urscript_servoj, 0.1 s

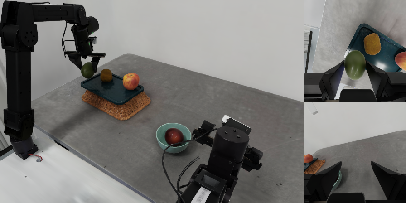R joints -2 29 9 6 -12 14, 277 -283 160, 95 15 -28, 7 -96 -27, 85. L joints 9 110 100 -73 0 -14, 381 370 140, 7 4 -100, 38 -93 -1, 56. Camera -199 -345 585, 68 45 -58, 54 -84 -1
servoj([-0.0380, 0.5071, 0.1595, 0.1050, -0.2133, 0.2362]) # right
rq_move(3) # right
servoj([0.1537, 1.9155, 1.7396, -1.2788, 0.0069, -0.2397]) # left
rq_move(90) # left

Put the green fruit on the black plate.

servoj([-0.0409, 0.4953, 0.1569, 0.1187, -0.1894, 0.2366]) # right
rq_move(0) # right
servoj([0.1385, 1.9303, 1.6565, -1.1871, -0.0063, -0.2794]) # left
rq_move(110) # left
